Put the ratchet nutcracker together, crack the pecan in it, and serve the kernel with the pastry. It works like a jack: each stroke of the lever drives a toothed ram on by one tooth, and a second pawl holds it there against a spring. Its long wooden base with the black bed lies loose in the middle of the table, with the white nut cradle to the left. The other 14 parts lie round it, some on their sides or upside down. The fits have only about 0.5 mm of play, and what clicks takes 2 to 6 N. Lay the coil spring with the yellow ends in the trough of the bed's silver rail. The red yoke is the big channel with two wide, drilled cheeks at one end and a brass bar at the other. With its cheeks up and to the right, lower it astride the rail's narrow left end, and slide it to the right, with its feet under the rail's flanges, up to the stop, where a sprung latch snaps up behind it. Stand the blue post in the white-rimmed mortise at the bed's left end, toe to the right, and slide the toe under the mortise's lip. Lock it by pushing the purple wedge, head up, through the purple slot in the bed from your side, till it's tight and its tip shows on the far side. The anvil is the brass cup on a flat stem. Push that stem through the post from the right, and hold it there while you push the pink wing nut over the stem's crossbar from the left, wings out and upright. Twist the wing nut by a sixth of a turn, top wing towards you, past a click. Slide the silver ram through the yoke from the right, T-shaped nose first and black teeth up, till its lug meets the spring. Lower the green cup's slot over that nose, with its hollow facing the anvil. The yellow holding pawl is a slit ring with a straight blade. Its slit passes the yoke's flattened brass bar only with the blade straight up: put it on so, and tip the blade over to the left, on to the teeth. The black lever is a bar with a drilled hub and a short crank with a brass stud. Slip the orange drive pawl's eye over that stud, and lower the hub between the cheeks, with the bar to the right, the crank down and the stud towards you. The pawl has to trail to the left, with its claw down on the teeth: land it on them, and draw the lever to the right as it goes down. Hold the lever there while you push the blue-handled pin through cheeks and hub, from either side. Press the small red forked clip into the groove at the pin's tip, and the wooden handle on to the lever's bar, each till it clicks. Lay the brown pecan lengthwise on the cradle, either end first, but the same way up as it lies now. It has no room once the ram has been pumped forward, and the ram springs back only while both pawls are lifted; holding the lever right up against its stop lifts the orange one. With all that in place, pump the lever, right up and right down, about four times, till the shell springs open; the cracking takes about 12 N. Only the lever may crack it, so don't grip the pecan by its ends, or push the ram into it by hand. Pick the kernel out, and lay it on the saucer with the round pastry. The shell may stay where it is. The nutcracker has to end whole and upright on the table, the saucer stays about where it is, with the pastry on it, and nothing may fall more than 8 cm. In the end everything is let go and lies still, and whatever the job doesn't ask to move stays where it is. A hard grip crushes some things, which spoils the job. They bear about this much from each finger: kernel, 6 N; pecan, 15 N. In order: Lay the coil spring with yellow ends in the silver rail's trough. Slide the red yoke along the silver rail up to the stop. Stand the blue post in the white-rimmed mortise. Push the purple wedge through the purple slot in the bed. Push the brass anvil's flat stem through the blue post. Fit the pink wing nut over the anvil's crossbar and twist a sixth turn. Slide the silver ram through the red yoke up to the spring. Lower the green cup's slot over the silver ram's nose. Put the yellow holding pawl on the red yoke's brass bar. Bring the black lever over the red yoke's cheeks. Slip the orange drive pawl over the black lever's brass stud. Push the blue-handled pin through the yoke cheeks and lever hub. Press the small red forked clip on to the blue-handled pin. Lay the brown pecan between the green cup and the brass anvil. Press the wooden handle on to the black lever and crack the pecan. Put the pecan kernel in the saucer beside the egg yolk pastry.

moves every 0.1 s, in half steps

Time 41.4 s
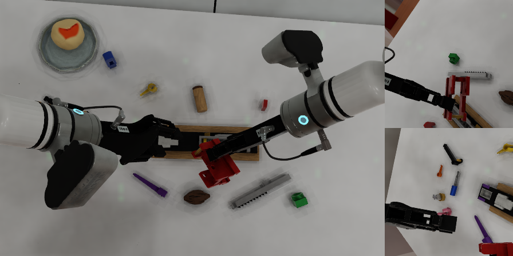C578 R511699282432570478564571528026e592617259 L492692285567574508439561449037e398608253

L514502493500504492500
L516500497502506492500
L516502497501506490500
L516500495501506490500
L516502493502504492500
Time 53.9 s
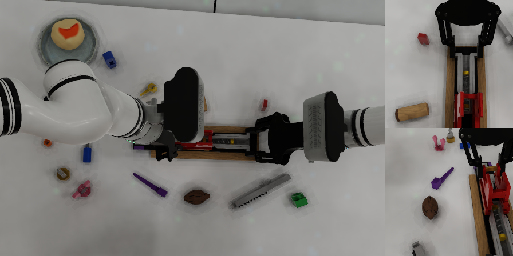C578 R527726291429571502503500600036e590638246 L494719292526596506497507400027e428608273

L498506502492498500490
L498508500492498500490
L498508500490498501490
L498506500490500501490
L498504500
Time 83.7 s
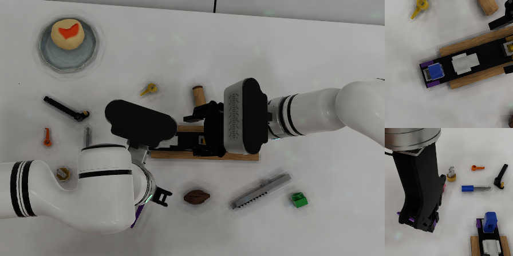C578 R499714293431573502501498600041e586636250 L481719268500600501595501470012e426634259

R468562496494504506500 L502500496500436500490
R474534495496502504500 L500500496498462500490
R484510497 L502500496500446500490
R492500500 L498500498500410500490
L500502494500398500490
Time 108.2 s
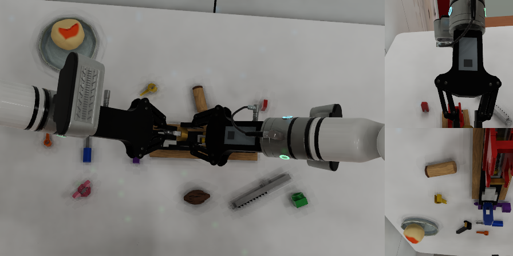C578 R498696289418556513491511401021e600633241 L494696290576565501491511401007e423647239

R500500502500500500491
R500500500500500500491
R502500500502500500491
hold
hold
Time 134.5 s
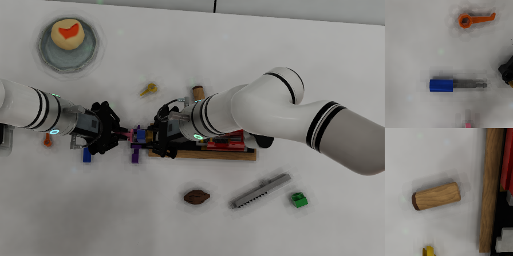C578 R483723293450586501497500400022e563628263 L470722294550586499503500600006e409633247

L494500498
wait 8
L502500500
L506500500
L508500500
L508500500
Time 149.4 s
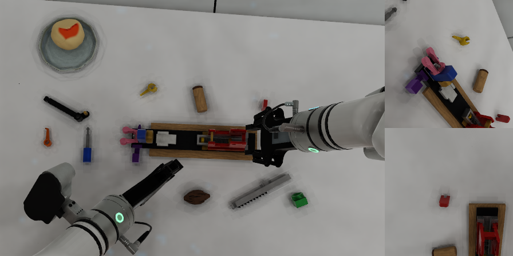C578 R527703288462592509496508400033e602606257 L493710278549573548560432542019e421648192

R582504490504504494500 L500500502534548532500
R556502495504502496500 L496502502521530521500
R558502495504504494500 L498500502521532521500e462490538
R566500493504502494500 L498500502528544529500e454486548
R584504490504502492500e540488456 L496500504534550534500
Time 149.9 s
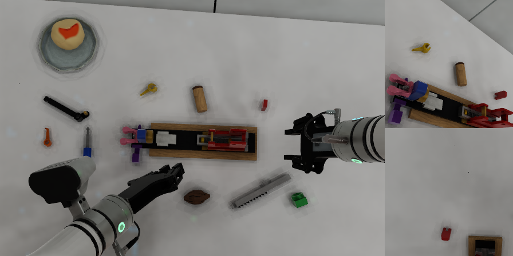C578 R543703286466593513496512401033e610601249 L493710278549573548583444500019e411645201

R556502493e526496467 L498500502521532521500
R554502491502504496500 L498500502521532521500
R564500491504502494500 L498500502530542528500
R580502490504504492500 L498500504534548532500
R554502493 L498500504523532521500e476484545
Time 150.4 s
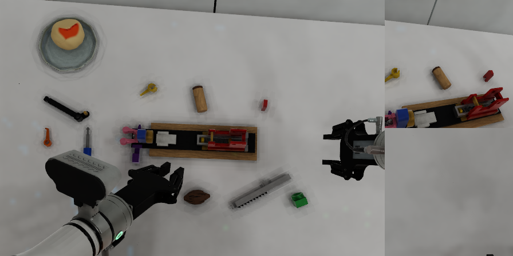C578 R558703284471594516495515401033e617598241 L493710277549573548586468460019e404641211

R524502495 L498500504530544528500e473476561
R504500498 L498500504544566546500
L514498501524552539500
L532498492497526528500
L545496488487520523500
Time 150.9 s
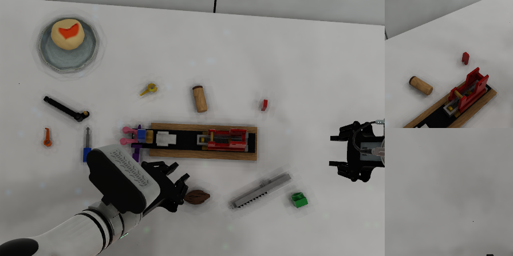C578 R560703284471594516494515401033e617598240 L497711276544580541569499428019e404637233

L547498481483522519500
L545498484483520519500
L543498484483518521500
L547500479487518523500e597472599
L545502482491518522500e596474579
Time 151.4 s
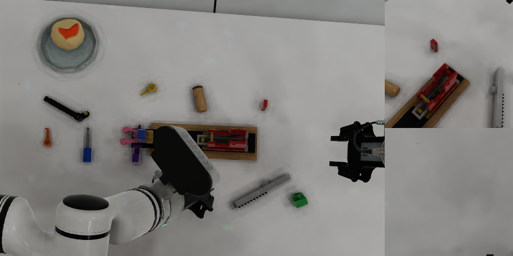C578 R560703284471594517494515401033e618598239 L507711271533592522558499418019e422632258

L537500486495514516500
L529504486495510510500
L521508487494510508500
L520508491496508506500
L518506493496506506500
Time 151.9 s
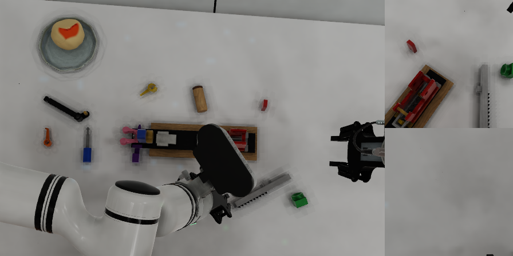C578 R560703284471594517494515401033e618598239 L513713269526595516551500414019e434630265

L516506493496506506500
L514506493496506504500
L514506491496506504500
L514504493
L510500495
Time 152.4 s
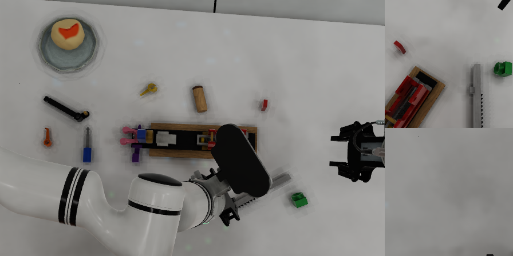C578 R560703284471594517494515401033e618598239 L515714267523596512547500412019e440629267

hold
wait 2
L528510507
L555520515
L575522514
L550514503
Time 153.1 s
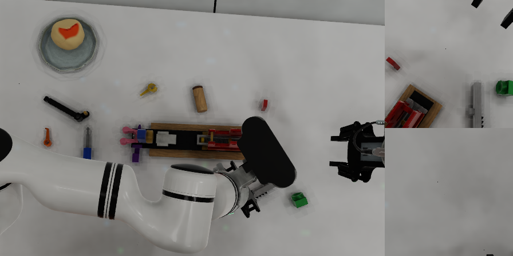C578 R560703284471594517494515401033e618598239 L524718271523596513547500412019e449630266

L548514501e550490501
L551518509e558486501
L557516511
L548514503
L532508498
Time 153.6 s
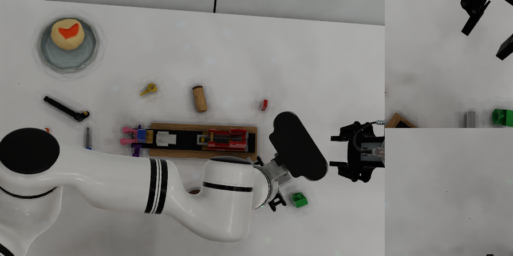C578 R560703284471594517494515401033e618598239 L535722273523596513547500412019e460629266

L522512497e528488501
L516516501e526486501
L514514505
L512512501
L510514497
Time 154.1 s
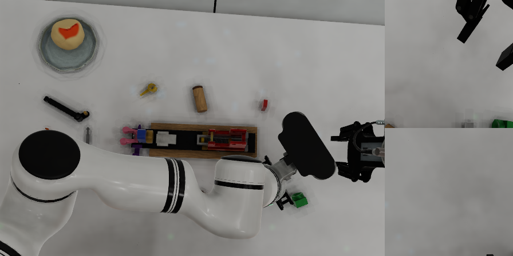C578 R560703284471594517494515401033e618598239 L538726274523596513547500412019e465627265

L508514498e520490499
L506514498e518488501
L506508504
L504504504
L502500496
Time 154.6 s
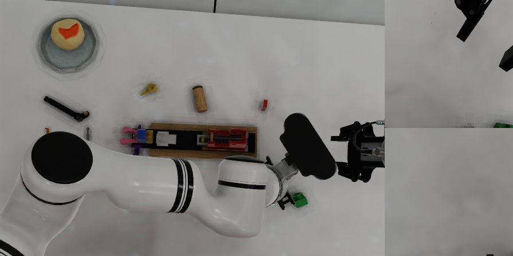C578 R560703284471594517494515401033e618598239 L539728274523596512547500412019e467626265

L502500498500502502491
L500500500500502502491
L500500500500500500488
L500500498500500500490
L498500502500500500492
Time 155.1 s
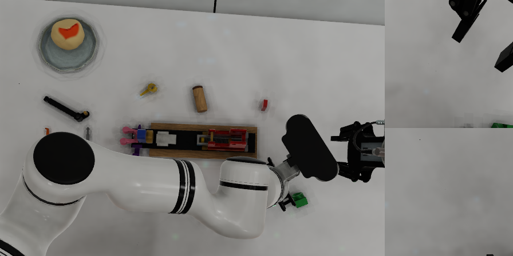C578 R560703284471594517494515401033e618598239 L540728274523597512546500411010e467626265

L500500502500500500495
L500500502500500500495
hold
L500502500
hold
Le506492502
Le506492502
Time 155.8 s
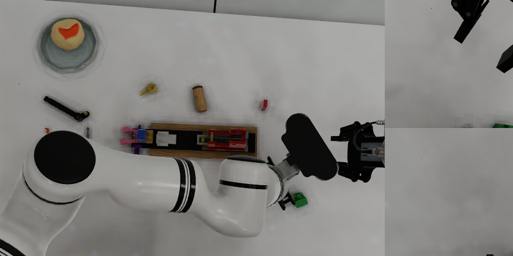C578 R560703284471594517494515401033e618598239 L540728274523597512546500411010e468626265

hold
hold
hold
L500490498
L500476498
L500468502
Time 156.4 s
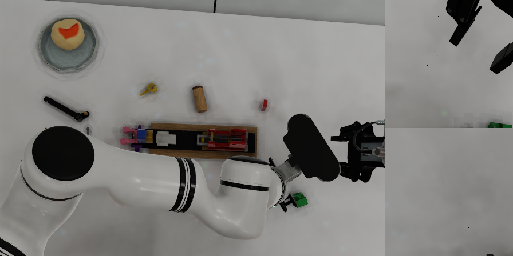C578 R560703284471594517494515401033e618598239 L540725273523597512546500411010e468624266

L498468506
L496480504e503476512
L498492502e504484506
hold
hold
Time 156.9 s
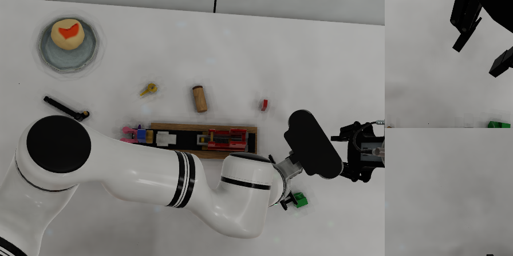C578 R560703284471594517494515401033e618598239 L539722274523597512547500411010e466621268

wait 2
L490486507491496488491
L479470515483492477491
L464466530479488475491
L462466530479486475491
L465466524477486475491
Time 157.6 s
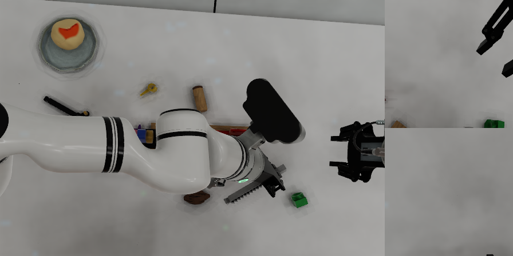C578 R560703284471594517494515401033e618598239 L535714277541591499548478415010e447620272

L463468524477488475491
L465468524475486475491
L463470522473486475491
L463470516471488478491
L463470512469488478491
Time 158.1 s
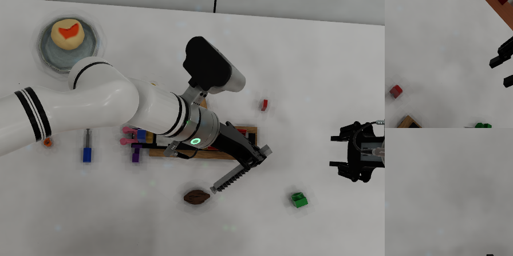C578 R560703284471594517494515401033e618598239 L527705283561578486546450426010e431625267

L466468510471490478491
L468468508471492478491
L470468508471494476491
L472466507469496476491
L486480499479498487491
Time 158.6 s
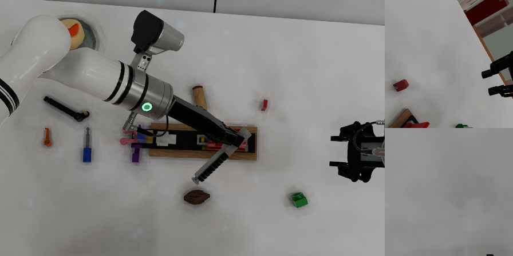C578 R560703284471594517494515401033e618598239 L519697288576560474538427443010e429630264

L503488490492500494491
L507494490
L500500496
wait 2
R480482503499504510491
R458462506495510518491
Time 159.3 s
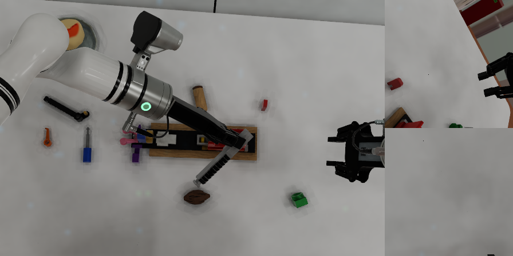C578 R557701284467593516492514401029e618597239 L520696287577558473537426444010e430630264

R450454511493514522493
R452456509493514522500
R452456509493514522500
R452456507493512522500
R472474505477542519500
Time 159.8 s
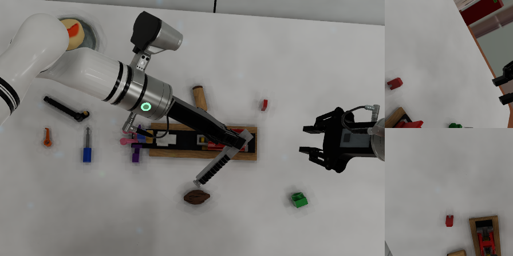C578 R544690286452586515474503404025e618596238 L519696287577558473537425444010e430630264

R494494500459572516500
R502500500455578514500
R500498502457578514500
R502500502457580514500
R500500502457578514500e500498500
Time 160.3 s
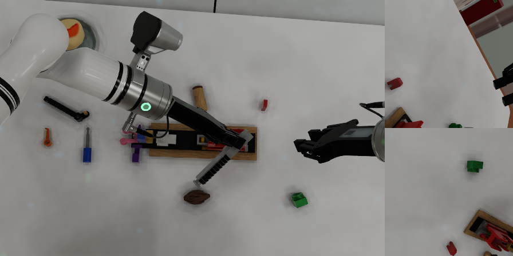C578 R544690286451586516420462454025e618594239 L519696287577558473537425444010e430630264

R500498502455578514500e498500502
R498500500455578514500
R500500500455578514500
R500498504457578514500
R478498505471548518500
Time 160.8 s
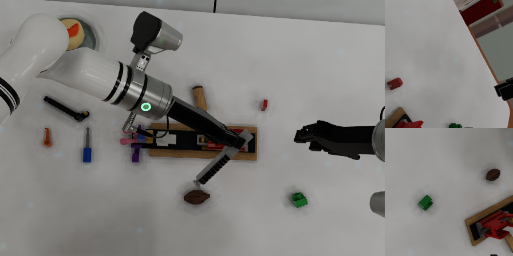C578 R544690286450585516421448532025e617592240 L519696287577558473537425444010e430630264

R458498508487518521500
R468500504495506514500
R470502500495506512500
R466500502493506514500
R466498504493506514500
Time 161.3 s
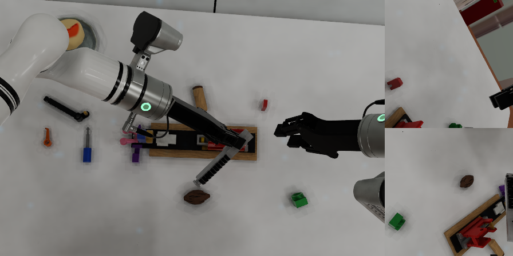C578 R536689288440579515431440541025e617598240 L519696287577558473537425444010e430630264

R480500499496504508500
R482500499496504508500e500522496
R482500501496504508500
R482502501496504508500
R482502501496502508500
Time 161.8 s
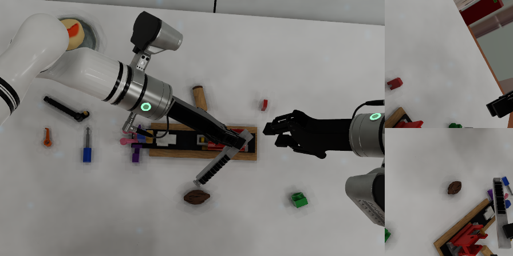C578 R532689288436575515437437545025e617603240 L519696287577558473537425444010e430630264

R482500501496502508500
R482500499496504506500
R488500499496502504500
R494500500
R496500500
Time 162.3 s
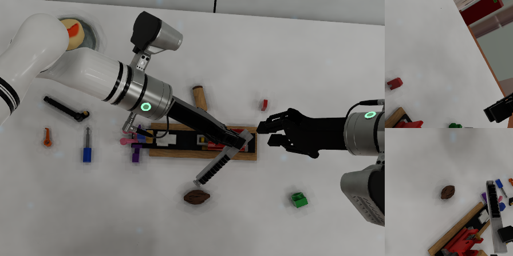C578 R529689288433573514440436548025e616605240 L519696287577558473537425444010e430630264

R496500500
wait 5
R488510501
R480520503
R482520501
R486516503
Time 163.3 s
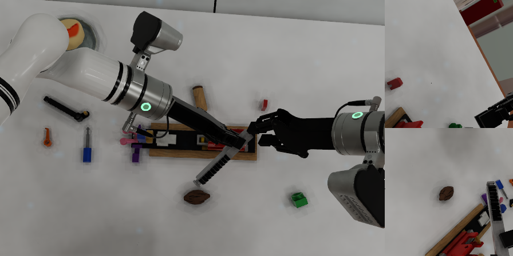C578 R526692289433573514440435547025e614608242 L519696287577558473537425444010e430630264

R488516503
R488514501
R488514501
R492510500
R494508500
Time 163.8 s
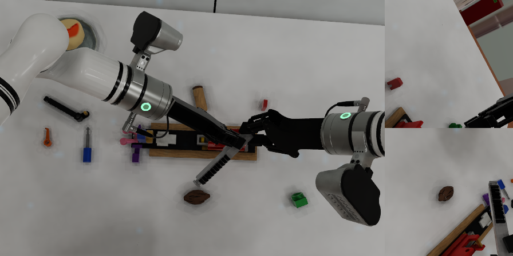C578 R523695289433573514440435547025e613610244 L519696287577558473537425444010e430630264

R492510500
R492510502
R496506500
hold
R502504498500500500491
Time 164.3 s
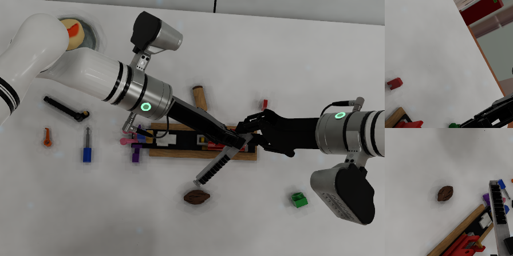C578 R522696290433573514440435547023e612611245 L519696287577558473537425444010e430630264

R502502498500500500491
R502502500500502500485
R502502500500502500487
R500500500500500500488
R500500500500500500493
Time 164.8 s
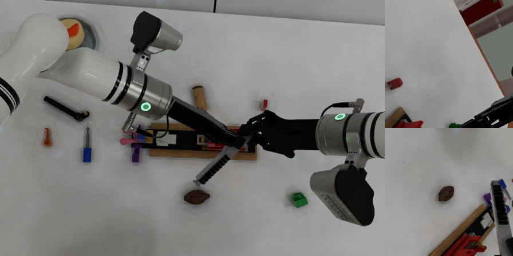C578 R522696289433573514440435547016e612611244 L519696287577558473537425444010e430630264

R500500500500500500493
R500500500500500500493
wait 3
L502500500500500500514
L502500500500500500506
hold
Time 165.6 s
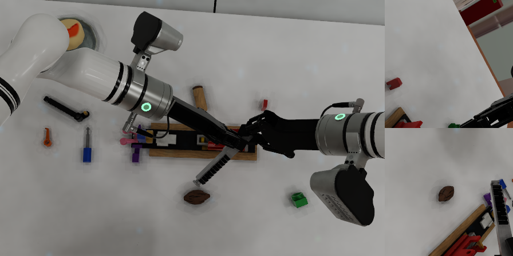C578 R522696289433573514440435547016e612611244 L520696286577558473537425445017e430630264

hold
hold
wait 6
L490492503
L480486507
L461474514
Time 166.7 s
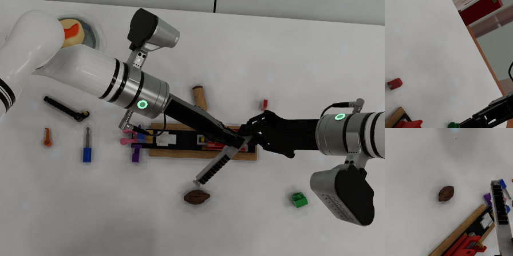C578 R522696289433573514440435547016e612611244 L517694287577558472537425444016e429629264

L449464519
L465476514
L486492505
L496498496
L498500498
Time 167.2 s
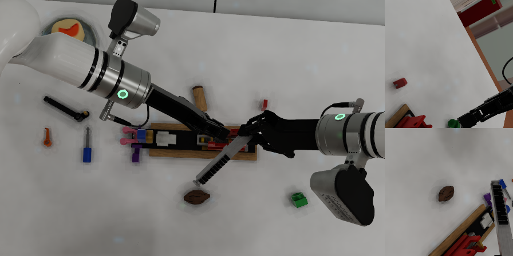C578 R522696289433573514440435547016e612611244 L512690289577558473537426444016e425626264

hold
hold
hold
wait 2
R520488501488510499490
R538478502476522497490
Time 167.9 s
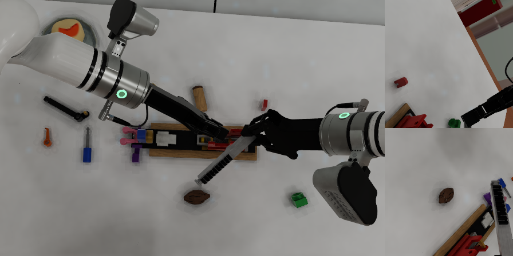C578 R524695289434574513443439555016e612609244 L512691289577558473537425444016e425626264

R546480506474526495490
R546488504474524495490
R548496499474524495490
R548498501474526495490
R548500501474526495490
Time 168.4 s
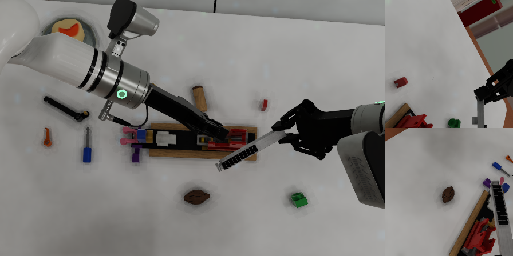C578 R536693290439579510457457580016e614601244 L512691289577558473537425444016e425626264

R546498504476528495490
R546500502476528495490
R546502500476526495490
R548506501476528495490
R546510502476528495490
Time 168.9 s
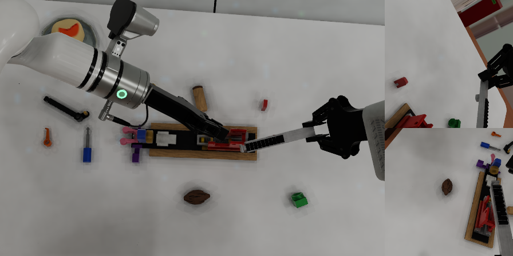C578 R548694290444583506479478595016e614598244 L512691289577558473537425444016e425626264

R546524502476528493490
R544536500476528493490
R530554498482520495490e492538506
R518566497488514499490
R514572493488512499490
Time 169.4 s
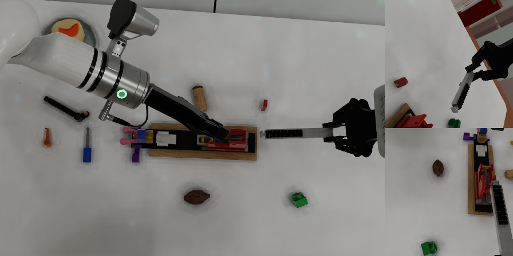C578 R557706291449586504498494600016e612604246 L512691289577558473537425444016e425626264

R510568491490510499490
R502558494494506500490
R500550494496504500490
R502540494496504500490
R500532494
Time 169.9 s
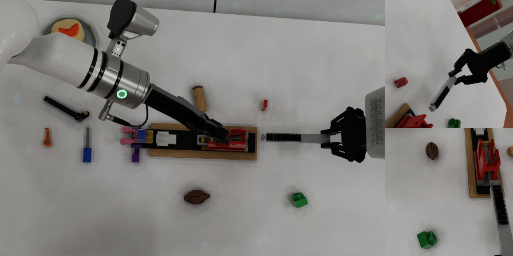C578 R559718291450587503503498600016e609613247 L512691289577558473537425444016e425626264

R500526494496502500490
R496516494
R492510496
R490510497
R488512499
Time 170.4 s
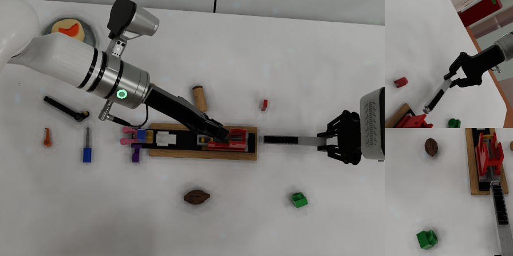C578 R558721291450587502504500600016e607616248 L512691289577558473537425444016e425626264

R486512499
R486512499
R492510498
R496504498
hold
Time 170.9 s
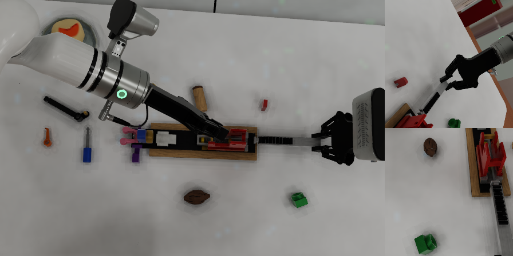C578 R556723291450587502504500600016e606617248 L512691289577558473537425444016e425626264

hold
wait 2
L482510501514508507511
L464522504527514513511
L452530511533516514508
L451532513533516516500
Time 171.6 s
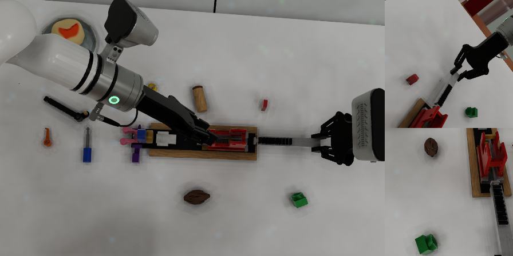C578 R556723291450587502504500600016e606617248 L506695289569568476535440428026e421624264

L452528511531518516500
L453528513531518516500
L452530511529520516500
L454530510527520517500
L454528510527520519500
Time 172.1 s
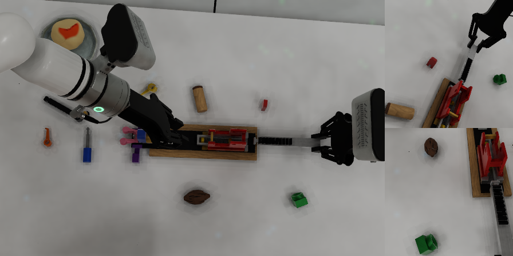C578 R556723291450587502504500600016e606617248 L495702291554582484527465410026e416621263

L454526510527522519500
L455526512527524519500
L455526512525524519500
L460522510523522517500e494498496
L466520510519518515500e496500496
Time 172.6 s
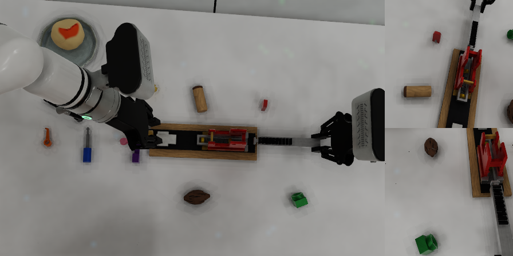C578 R556723291450587502504500600016e606617248 L485709293538592493511488401026e413618263

L470518504513516513500
L484510503508508508500
L488504509508506506500
L486506507506508506500
L484508505506510508500
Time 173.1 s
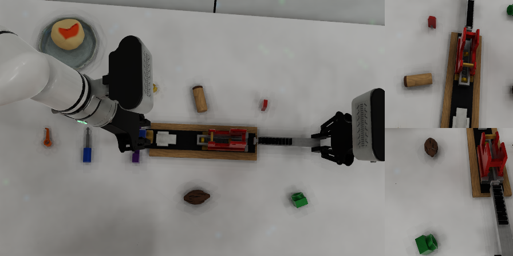C578 R556723291450587502504500600016e606617248 L480711293531595496502495400026e413617263

L486508505506508508500
L486506505506508506500
L486506507508508506500
L490504505506506504500
L496502502
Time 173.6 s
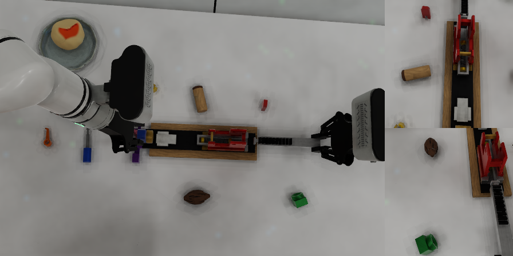C578 R556723291450587502504500600016e606617248 L478713293527596499496500400026e413617263

L498500504
hold
hold
L502512502
L504520502
L508522498
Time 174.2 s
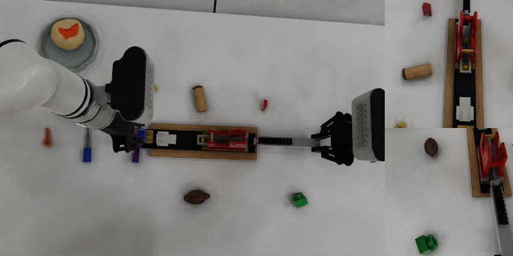C578 R556723291450587502504500600016e606617248 L478716294526596499496500400026e414618263

L508518498
L506516498
L504510500
L504510500
L504512500
